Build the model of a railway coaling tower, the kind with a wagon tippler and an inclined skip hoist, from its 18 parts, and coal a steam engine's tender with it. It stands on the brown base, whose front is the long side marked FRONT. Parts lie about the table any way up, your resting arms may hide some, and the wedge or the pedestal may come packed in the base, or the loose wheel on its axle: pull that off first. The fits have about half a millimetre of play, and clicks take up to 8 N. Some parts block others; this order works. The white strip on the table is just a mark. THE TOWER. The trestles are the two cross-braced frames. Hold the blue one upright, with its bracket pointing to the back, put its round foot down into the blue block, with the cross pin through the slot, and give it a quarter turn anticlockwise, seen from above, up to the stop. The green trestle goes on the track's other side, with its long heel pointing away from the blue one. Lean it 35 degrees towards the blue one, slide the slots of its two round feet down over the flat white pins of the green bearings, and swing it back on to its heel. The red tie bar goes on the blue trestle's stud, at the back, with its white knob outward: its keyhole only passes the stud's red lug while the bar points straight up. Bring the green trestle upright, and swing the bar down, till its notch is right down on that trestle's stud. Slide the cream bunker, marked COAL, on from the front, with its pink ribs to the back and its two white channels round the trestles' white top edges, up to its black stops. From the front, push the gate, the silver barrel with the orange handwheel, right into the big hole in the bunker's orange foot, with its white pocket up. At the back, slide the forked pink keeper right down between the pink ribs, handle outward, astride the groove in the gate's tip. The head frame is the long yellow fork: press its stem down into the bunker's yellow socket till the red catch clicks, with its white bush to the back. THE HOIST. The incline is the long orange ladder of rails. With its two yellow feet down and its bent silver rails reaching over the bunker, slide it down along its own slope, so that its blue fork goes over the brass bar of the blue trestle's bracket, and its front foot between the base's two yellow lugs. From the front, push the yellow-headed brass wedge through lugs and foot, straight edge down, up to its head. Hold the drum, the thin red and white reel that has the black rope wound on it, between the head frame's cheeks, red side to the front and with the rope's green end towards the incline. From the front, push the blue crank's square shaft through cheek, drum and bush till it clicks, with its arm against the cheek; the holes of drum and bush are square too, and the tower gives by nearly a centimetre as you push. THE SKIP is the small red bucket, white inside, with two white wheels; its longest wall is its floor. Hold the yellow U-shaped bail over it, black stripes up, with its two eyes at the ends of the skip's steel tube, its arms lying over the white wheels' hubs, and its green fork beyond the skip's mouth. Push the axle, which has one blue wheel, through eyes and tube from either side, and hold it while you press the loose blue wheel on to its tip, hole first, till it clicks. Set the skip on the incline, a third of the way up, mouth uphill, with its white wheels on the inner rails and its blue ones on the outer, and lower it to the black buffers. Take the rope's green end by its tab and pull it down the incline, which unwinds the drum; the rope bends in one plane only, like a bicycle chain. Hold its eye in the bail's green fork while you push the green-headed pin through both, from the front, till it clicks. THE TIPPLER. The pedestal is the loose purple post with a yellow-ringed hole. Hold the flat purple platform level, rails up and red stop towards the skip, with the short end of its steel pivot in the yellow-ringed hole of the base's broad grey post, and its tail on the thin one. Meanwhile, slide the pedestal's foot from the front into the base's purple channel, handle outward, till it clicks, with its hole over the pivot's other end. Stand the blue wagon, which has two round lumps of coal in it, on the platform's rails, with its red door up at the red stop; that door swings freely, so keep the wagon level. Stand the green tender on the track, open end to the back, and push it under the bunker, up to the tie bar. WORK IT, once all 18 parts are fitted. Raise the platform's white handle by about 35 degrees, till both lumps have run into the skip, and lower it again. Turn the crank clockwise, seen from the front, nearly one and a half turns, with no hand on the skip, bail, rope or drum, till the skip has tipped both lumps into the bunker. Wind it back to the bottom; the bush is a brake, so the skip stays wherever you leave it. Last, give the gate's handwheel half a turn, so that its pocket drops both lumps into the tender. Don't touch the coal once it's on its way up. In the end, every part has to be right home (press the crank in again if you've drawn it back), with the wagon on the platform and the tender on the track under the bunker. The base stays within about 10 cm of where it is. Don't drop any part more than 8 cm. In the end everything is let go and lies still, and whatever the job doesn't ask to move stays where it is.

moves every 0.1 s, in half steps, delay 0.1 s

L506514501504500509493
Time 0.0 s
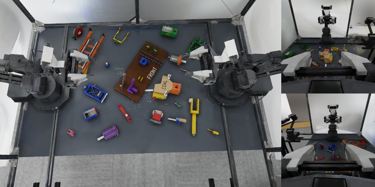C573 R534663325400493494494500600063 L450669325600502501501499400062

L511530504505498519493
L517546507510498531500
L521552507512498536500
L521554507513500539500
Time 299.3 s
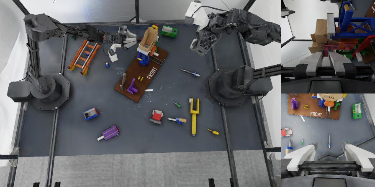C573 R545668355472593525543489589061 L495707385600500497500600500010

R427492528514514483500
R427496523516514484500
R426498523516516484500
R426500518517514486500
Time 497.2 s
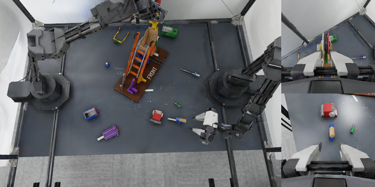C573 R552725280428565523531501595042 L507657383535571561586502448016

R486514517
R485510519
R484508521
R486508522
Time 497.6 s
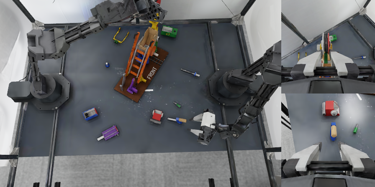C573 R550729280427565521529501596042 L507657383535571561586502448016

R487506520
R489504519
R490498517
R495496518
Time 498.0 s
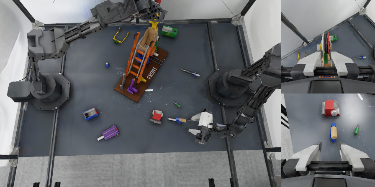C573 R549731280427565521529501596042 L507657383535571561586502448016

R496496516
R497494517
R496494516
R497494514
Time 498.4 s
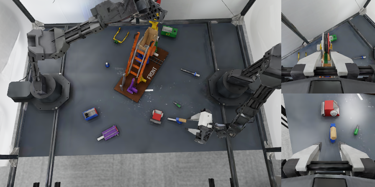C573 R549731281427564522529500596042 L507657383535571561586502448016

R498494508
R498494503
R498494499
R500496500
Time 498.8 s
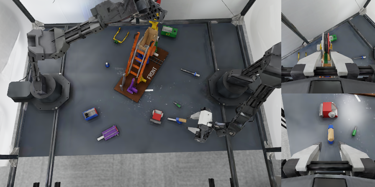C573 R548730282426564522529500596042 L507657383535571561586502448016

hold
hold
hold
R494508503
R486516508
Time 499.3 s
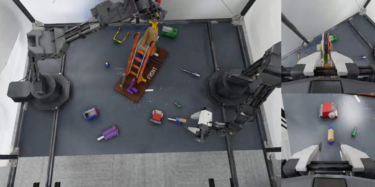C573 R548730282426564522529501596042 L507657383535571561586502448016

R477522512
R477526512
R481524510
R487520507
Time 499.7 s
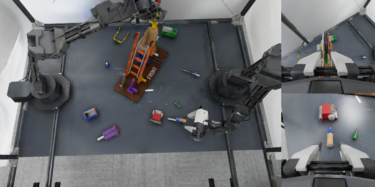C573 R544733284426563522530502595042 L507657383535571561586502448016

R490518506
R491518504
R491518504
R490518506
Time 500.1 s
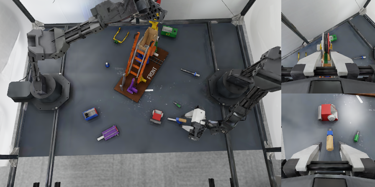C573 R542735285426563522530501596042 L507657383535571561586502448016

R489516503
R494512503
R497508501
R498506499
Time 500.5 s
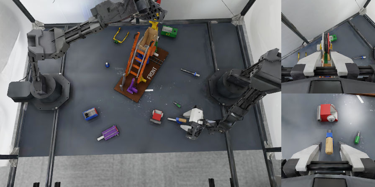C573 R541736286426563522529501596042 L507657383535571561586502448016

R501508498
R500508500
R500506500
hold
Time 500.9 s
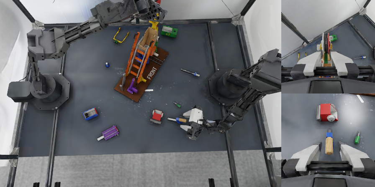C573 R541737286426564522529500596042 L507657383535571561586502448016

hold
hold
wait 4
R500500500502502501460
R501500498500502500460
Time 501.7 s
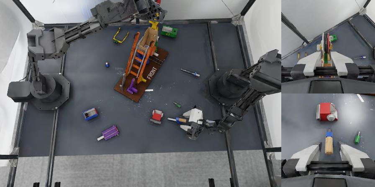C573 R541737286426564523530500595027 L507657383535571561586502448016

R499498497499500502473
R501498498499500502481
R501500498500500500481
R500498500502500501481
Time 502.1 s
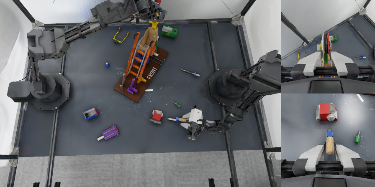C573 R541737286426564523530501595020 L507657383535571561586502448016

hold
hold
hold
hold
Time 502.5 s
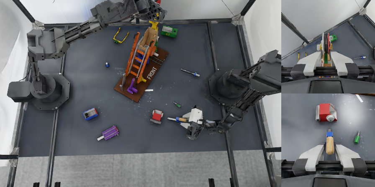C573 R541737286426563524531501595020 L507657383535571561586502448016

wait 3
R501476498
R502452501
R497408494
R492382493495502504490
R482374504486508504490
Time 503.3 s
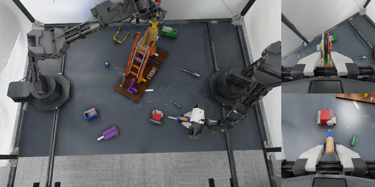C573 R541725286426563524530498595020 L507657383535571561586502448016

R474380513477512503490
R456406533469518503490
R445430545461524504490
R439452551458524506490
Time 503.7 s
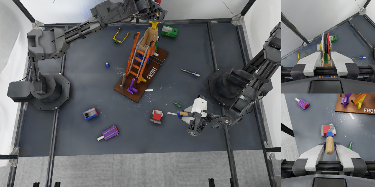C573 R535709290428566521538512592020 L507657383535571561586502448016

R438460550457522511490
R439464551458520513490
R442466555460522514490
R447468562463522516490
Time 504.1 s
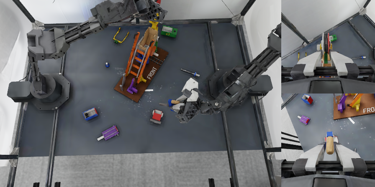C573 R525703299427566515549536580020 L507657383535571561586502448016

R450468566463520516490
R467478546475512511490
R471476548477512512490
R471472552475514516490
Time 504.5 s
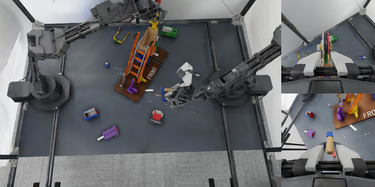C573 R518699308423563512553552567020 L507657383535571561586502448016

R475474548479512513490
R479472555479514513490
R478468559475514516490
R481472554478512515490
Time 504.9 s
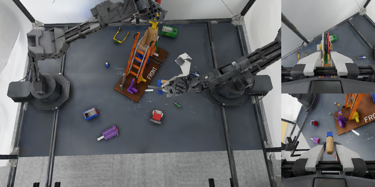C573 R514694317419558510554565553020 L507657383535571561586502448016

R486470561480514516490
R487464564478514520490
R490466559480512519490
R494464563482512520490
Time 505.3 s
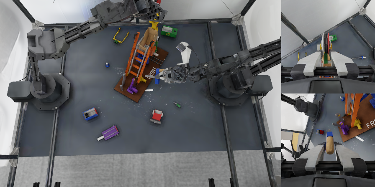C573 R511689328415551511551576539020 L507657383535571561586502448016

R498462565482512520490
R500462562483512518490
R506454575480512523490
R512444585477514528490
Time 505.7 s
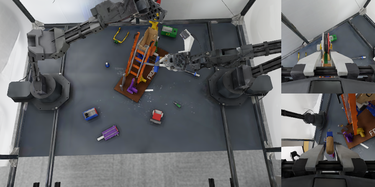C573 R511683339411543513545585527020 L507657383535571561586502448016

R525434599474518534490
R535432602476518535490
R540438584484514532490
R541448571489510528490
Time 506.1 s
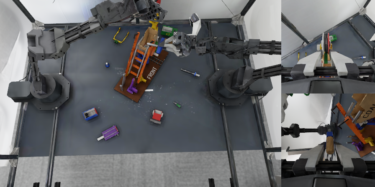C573 R516672357406527519529595510020 L507657383535571561586502448016

R542454560488510525490
R529468539492506518490
R534468537495506518490
R541464537493504521490
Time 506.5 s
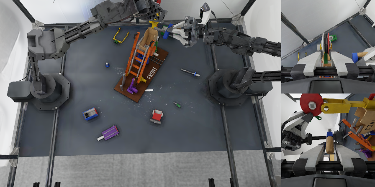C573 R522666365404516523518598504020 L507657383535571561586502448016

R550460546494508524490
R538470535496506516490
R532494525497504514490
R527514517498502512490
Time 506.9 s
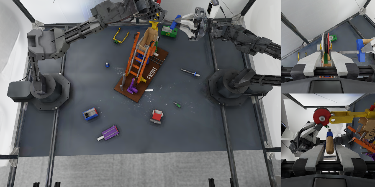C573 R529661371404507527508600500020 L507657383535571561586502448016

R528522520498502512490
R519516515497502510490
R503510515498502508490
R490506513
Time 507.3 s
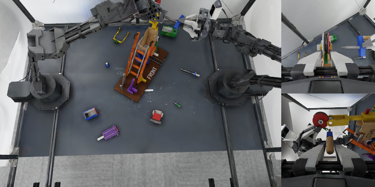C573 R532664374404503528503600500020 L507657383535571561586502448016

R486506513
R483502509
R483498506
R483494506
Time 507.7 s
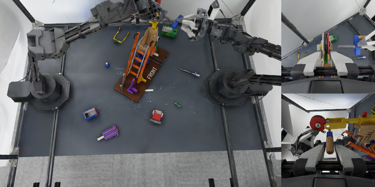C573 R530667376404504529503600499020 L507657383535571561586502448016

R483490509
R489488508
R493488505
R495486502
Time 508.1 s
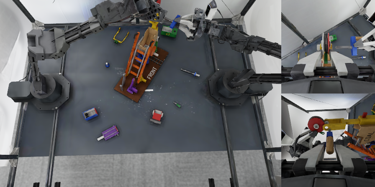C573 R529667377404504529503600498020 L507657383535571561586501448016

R496484503
R496486500
R495486502
R497490501
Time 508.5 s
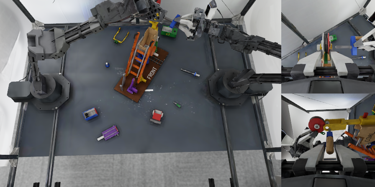C573 R529666377404503529502600499020 L507657383535571561586501448016

R498492499
R500496500
hold
hold
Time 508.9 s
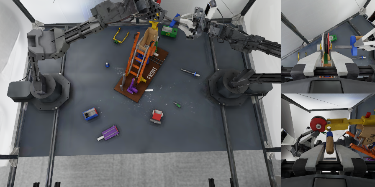C573 R528665377404501528501600499020 L507657383535571561586501448016

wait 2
L499506497495500504490
L497512498490500506490
L499518497489500508490
L500518504493498505490
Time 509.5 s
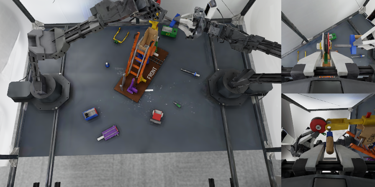C573 R528665377404501528501600499020 L506657382535574558585500448016

L500514509
L501510507
L499510506
L502512505
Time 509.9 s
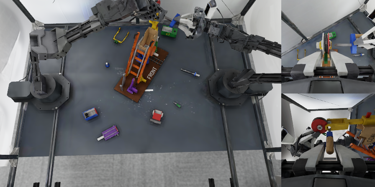C573 R528665377404501528501600499020 L506658382534575557586500449016

L500510504
L501506503
hold
hold
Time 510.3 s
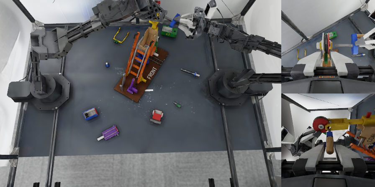C573 R528665377404501528501600499020 L506659383533575557586501449016

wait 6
L500504500
L500504500
L498506499
L498508499
L498508499
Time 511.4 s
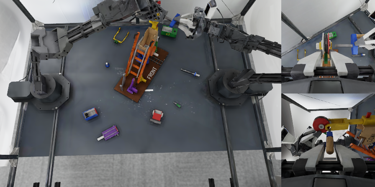C573 R528665377404501528501600499020 L507659383533575557586501449016

L497508498
L496506500
L496506500
L492508498
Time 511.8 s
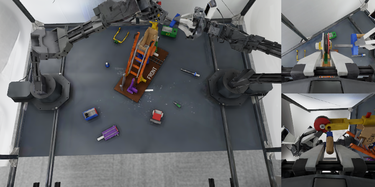C573 R528665377404501528501600499020 L507660383534575557585501448016

L492512498
L492516498
L500500500500500500490
hold
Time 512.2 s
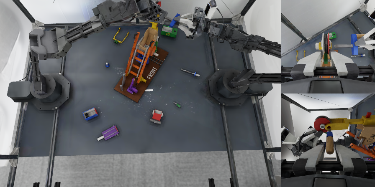C573 R528665377404501528501600499020 L507660383535574557585500448016

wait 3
L500504500
L500508500
L500510500
L499514502
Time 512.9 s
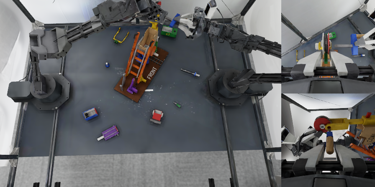C573 R528665377404501528501600499020 L507660383535574557585500448016

L497514501
L500500500500500500490
L500500500
hold
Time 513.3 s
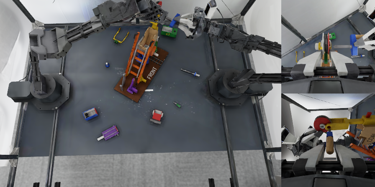C573 R528665377404501528501600499020 L508660383536574557585500448016

hold
L497500501
L495502504
L495500502
L496502500
L496502500
L496500500
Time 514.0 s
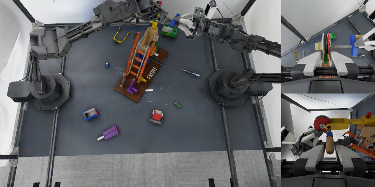C573 R528665377404501528501600499020 L508660383536574557585499448016

L495500502
L496502500
L496502500
hold
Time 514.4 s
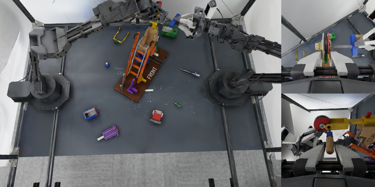C573 R528665377404501528501600499020 L508660383536574557585499447016

hold
L496500503
L494500503
L495502504
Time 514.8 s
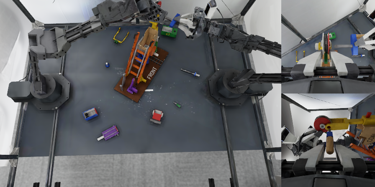C573 R528665377404501528501600499020 L507660383536574557585500447016

L497502505
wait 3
L498502503
hold
hold
L496500503
L495502504
L495502504
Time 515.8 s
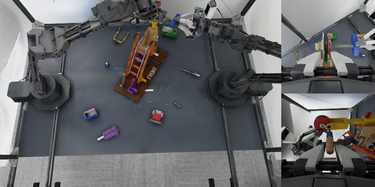C573 R528665377404501528501600499020 L507660384536574557585499448016

hold
hold
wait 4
L496502503
L494502503
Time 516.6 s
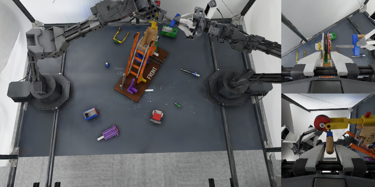C573 R528665377404501528501600499020 L506660384536574557585499447016

L495502504
L498502503
hold
hold
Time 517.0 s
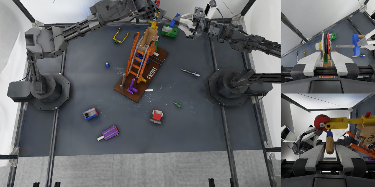C573 R528665377404501528501600499020 L506660384536574557585499448016

hold
L502498497
L502498497
L504500497
L502498497
L502498497
hold
L504498497
L506498494
L508500493
L511498492
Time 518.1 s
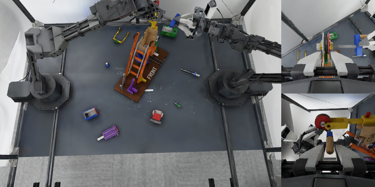C573 R528665377404501528501600499020 L505660385535574557585500448016

L514498492
L514498492
L515494490
L514494492
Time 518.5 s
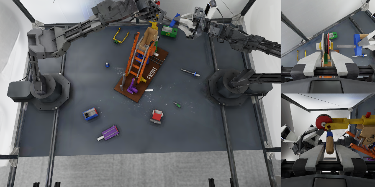C573 R528665377404501528501600499020 L506661384534575557586501448016

L510492494
L508492493
L507490492
L508490493
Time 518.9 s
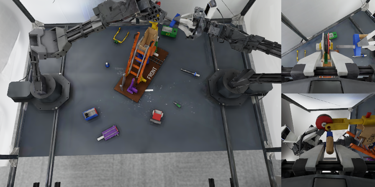C573 R528665377404501528501600499020 L507661384534575557586500448016

L507494492
L505496496
hold
hold
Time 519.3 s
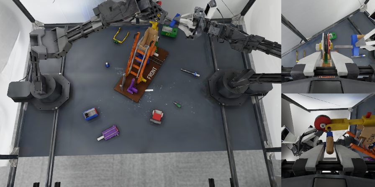C573 R528665377404501528501600499020 L508660384535574557585500448016

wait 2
L501502498
L502504497
L501506498
L500508500
L498512499
L496514500
L496512500
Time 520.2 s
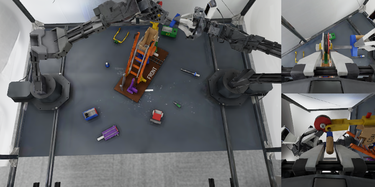C573 R528665377404501528501600499020 L508661384536574557585499448016

L496504500
L496502500
L494502499
L496500500
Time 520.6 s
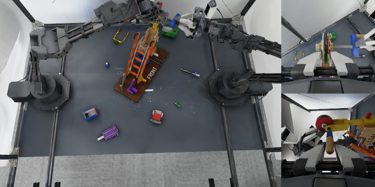C573 R528665377404501528501600499020 L508662384535574557585500448016

L496498500
L496494500
L496496500
L496492500
